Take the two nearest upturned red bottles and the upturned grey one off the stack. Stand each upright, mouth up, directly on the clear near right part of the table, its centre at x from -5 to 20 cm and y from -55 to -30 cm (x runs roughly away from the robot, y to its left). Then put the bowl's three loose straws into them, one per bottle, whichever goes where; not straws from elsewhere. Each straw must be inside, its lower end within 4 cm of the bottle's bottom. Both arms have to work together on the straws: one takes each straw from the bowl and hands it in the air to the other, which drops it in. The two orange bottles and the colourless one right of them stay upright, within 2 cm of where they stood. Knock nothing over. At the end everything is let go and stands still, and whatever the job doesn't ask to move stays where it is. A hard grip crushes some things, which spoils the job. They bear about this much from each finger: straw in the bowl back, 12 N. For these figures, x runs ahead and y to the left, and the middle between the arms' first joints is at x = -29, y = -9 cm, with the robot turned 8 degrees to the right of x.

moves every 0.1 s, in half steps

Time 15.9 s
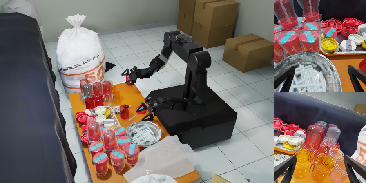C534 R471768690410502456458474587089e550767777 L503776584413539468466502594099e616785613

R459526454474500489500
R453528464474502491500
R467518480485502495500
R465516490489504496500
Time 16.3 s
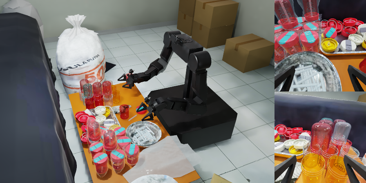C534 R466773683411502455455490589089e548772769 L503776584413539468466502594099e616785613

R466514488484502497500
R462516488485502495500
R472510490489502496500
R472500494494504500500
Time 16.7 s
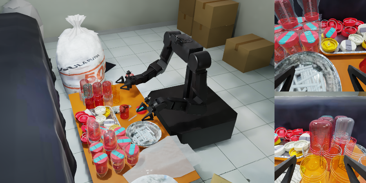C534 R461777682411501455455499589089e547774766 L503776584413539468466502594099e616785613

R474496489
R475492487
R476490489
R478492490
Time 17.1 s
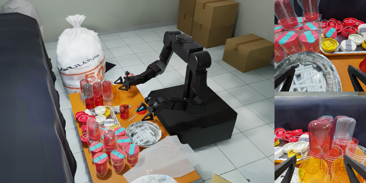C534 R458777680411501455455499589089e545774764 L503776584413539468466502594099e616785613

R476492489
R480492491
R486492493
R491494497
